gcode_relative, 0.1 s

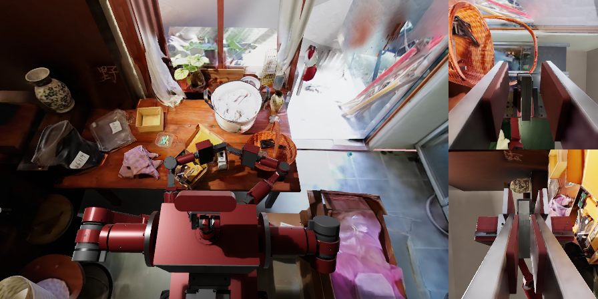R 488 -79 251, 33 94 0, -1 0 -100, 8. L 510 -47 250, 39 -92 -1, 1 0 100, 24. Camera -160 -45 1350, 51 0 -86, 1 -100 1

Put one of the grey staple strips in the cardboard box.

T1 G91 G1 X0.0 Y0.0 Z0.0 A0.0 B0.0 C0.0 S0.0
T2 G91 G1 X0.0 Y0.0 Z0.0 A-0.3 B0.0 C0.0 S0.0
